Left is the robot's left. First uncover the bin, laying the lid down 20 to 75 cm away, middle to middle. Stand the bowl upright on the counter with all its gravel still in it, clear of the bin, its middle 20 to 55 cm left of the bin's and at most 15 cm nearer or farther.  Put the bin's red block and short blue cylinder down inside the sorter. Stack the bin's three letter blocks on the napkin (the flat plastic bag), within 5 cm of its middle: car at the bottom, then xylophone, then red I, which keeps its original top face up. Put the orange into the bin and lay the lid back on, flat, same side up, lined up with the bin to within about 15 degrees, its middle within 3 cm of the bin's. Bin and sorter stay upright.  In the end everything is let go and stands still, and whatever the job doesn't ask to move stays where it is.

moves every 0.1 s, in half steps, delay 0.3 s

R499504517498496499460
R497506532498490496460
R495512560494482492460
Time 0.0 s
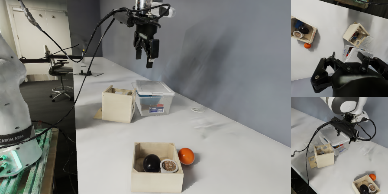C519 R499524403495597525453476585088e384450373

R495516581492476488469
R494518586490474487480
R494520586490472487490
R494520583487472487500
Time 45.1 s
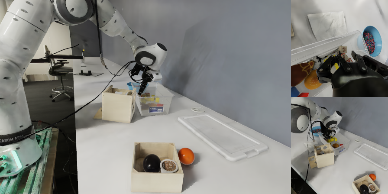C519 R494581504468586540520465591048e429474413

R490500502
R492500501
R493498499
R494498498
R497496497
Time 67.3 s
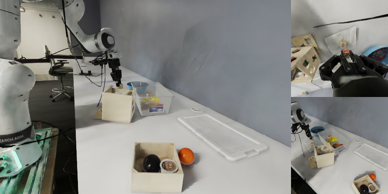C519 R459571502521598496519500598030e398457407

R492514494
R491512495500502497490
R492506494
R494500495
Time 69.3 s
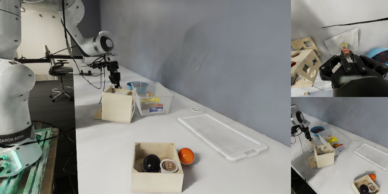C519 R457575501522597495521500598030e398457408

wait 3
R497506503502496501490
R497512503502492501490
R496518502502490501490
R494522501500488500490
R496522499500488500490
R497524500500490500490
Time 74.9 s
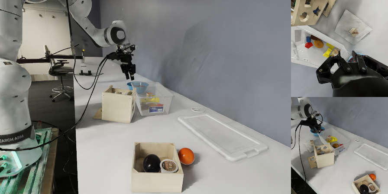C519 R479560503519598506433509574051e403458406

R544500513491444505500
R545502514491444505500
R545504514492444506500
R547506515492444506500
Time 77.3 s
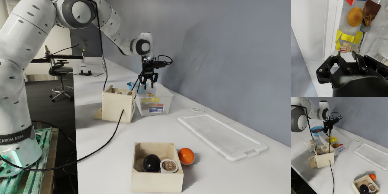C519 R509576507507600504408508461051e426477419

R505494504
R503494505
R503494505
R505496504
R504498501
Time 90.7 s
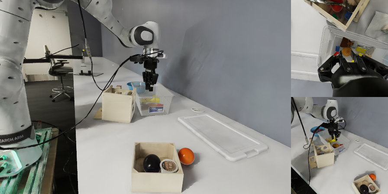C519 R509566462499600490455508589039e416462404

R524534483500518503500
R518522491503512503500
R514520496504510501500
R508518499504508501500
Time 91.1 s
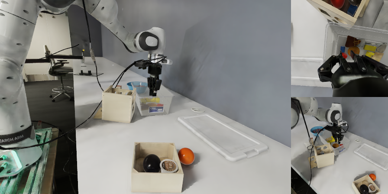C519 R514573456496599487465511593039e420465405

R506518499504508501500
R506520499506508502500
R504520498506506502500
R504520498506506502500
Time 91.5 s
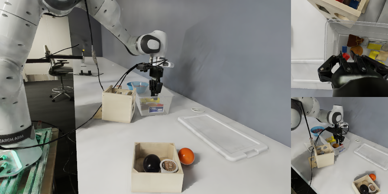C519 R515576455496599486469512594039e422467406

R503516500506506502500
R502510501506506502500
R500506503506504502500
R500502503507504501500
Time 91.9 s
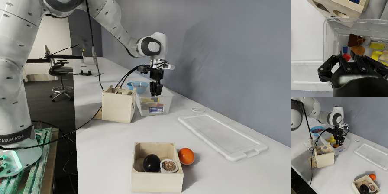C519 R516579454495599486471512595039e423468407

R502500504507502501500
R500500503507502501500
R500502500506502502500
hold
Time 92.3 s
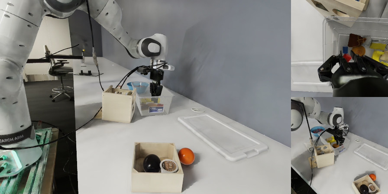C519 R516579454495599486472512595039e424468407

hold
hold
hold
R496500499
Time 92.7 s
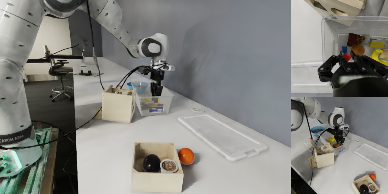C519 R516580455494599489474510596039e424468407

hold
hold
hold
hold
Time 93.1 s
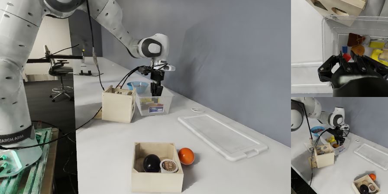C519 R516580455494599489473509596039e424468407

hold
R506510502
R512522505
R513540503
R513556500
R510560498
R508558496
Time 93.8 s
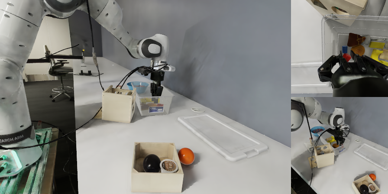C519 R516581455494599489473509596039e424468407

R507546498
R507534498
R506524499
R506518499
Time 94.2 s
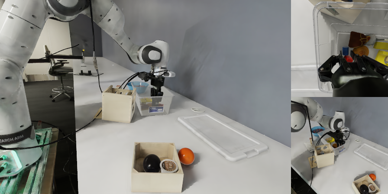C519 R517588454494599489473509596039e427471409

R506512499
R506510499
R506508499500500500477
R504508501500500500477
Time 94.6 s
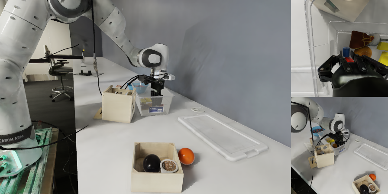C519 R517592454494599489473509596039e428472409

R504508501500500500465
R503508500500500500474
R503508500500500500474
R504508501500500500474
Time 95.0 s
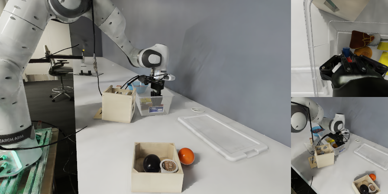C519 R517592454494599489473509596027e428472409

R498500496
R491492492
R491464492
R491438492
R485392490506494502490
R478354489511490506490
R458332481518482510490
R442324476524478512490
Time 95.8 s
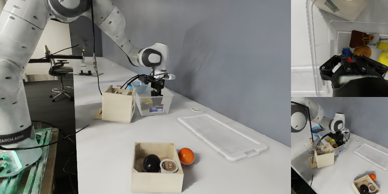C519 R517590454495599490473508596027e427471408

R445372478518482510490
R420392471521478512490
R396406466524474515490
R381424465524472515490
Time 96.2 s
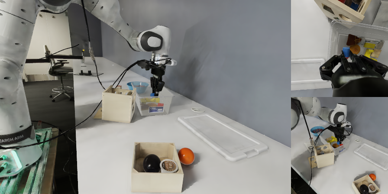C519 R516569453493600499465499594027e420463402

R378432459523474513490
R378440459522476511490
R402456468516482508490
R403466467516482508490
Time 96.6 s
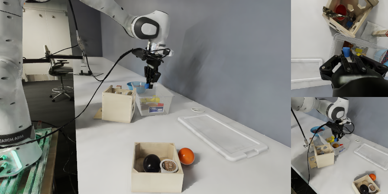C519 R506556450487599510454485588027e411457394

R399472466516482508490
R390474461518480510490
R409476466514486509490
R411482466512488507490
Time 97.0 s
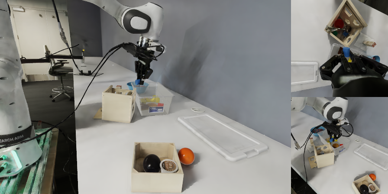C519 R494551446482597519447475581027e400452386

R417488468511488506490
R419496470511488506490
R425496472509490505490
R435494475506492505490
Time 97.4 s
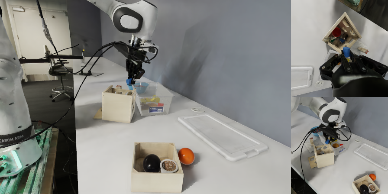C519 R483550442478594524442467574027e393450381

R448492481505494504490
R460496485505496504490
R469500487505496504490
R475504490
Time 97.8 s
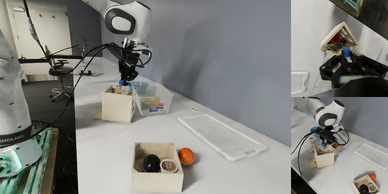C519 R475551439475593527439463570027e387450378

R479506491
R481508492504498501490
R485506493
R488502493
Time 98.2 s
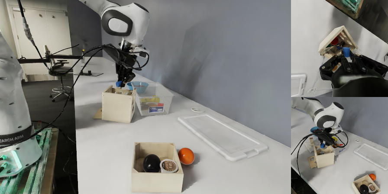C519 R471552438473592528438461568027e385450376

R489496494
R491492495
R493490496
R493488496
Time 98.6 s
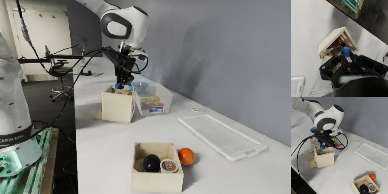C519 R470555438472592529438460567027e385450376

R493490496
R494492498
R494496498
hold
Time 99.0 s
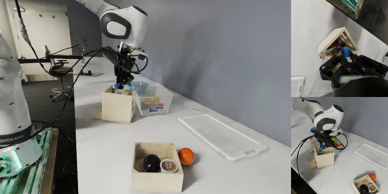C519 R470554437472592529438460567027e385450376

hold
hold
hold
hold
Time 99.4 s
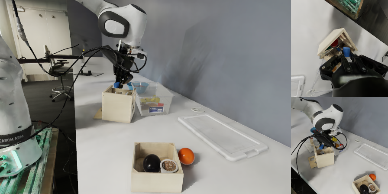C519 R469553437473592530438460567027e383450375

R498514506
R494526508
R489554517
R487578523
R491570524
R491572524
R493568525
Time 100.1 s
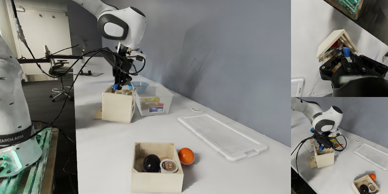C519 R467557437472591530438459567027e384450375

R495562525
R494558523
R496550520
R499542517
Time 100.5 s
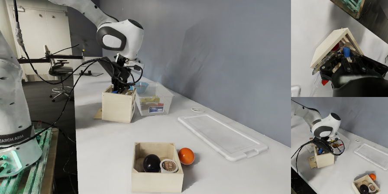C519 R465567439472591530439459568027e387450377

R500530516
R501522514
R503514513500498497514
R505510512
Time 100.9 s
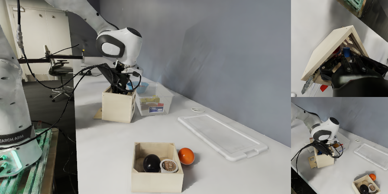C519 R464573441471591529439459568027e389450379

R505508512500498497507
R504508511
R504508511500498497495
R504506508
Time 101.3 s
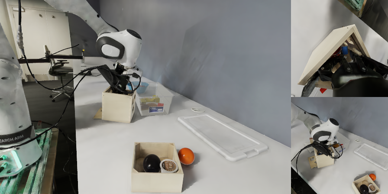C519 R464574441471591529439459568037e390450380

R506486502
R511466496
R521420484
R526378472
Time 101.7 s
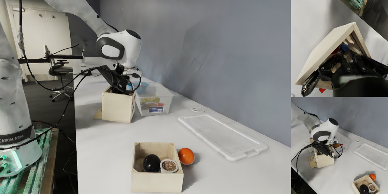C519 R464575442472592529438460568033e390450380

R533354460497504500522
R538348454494510501522
R554386469488518498519
R568430486484526500509
